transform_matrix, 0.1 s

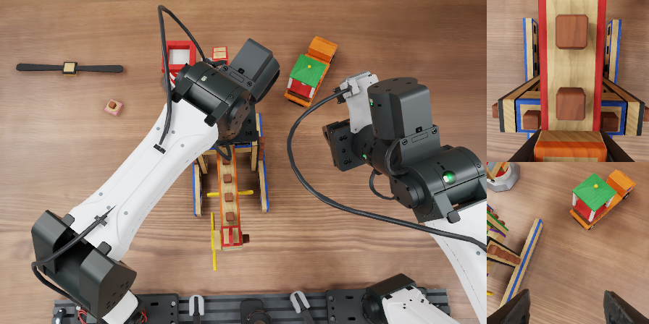R 289 -150 265, 60 21 -77, 32 -95 0, 49. L 310 43 206, 24 1 -97, 5 -100 0, 33. Camera 27 25 885, 31 -2 -95, -3 -100 1
right matrix: 0.729 0.324 0.602 0.289 0.247 -0.946 0.209 -0.150 0.638 -0.004 -0.770 0.265; gripper: 0.049
left matrix: 0.969 0.048 0.243 0.310 0.047 -0.999 0.011 0.043 0.244 0.001 -0.970 0.206; gripper: 0.033

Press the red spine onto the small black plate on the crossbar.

right matrix: 0.729 0.324 0.603 0.288 0.247 -0.946 0.209 -0.150 0.638 -0.003 -0.770 0.265
left matrix: 0.966 0.048 0.254 0.311 0.045 -0.999 0.018 0.045 0.255 -0.006 -0.967 0.206; gripper: 0.049
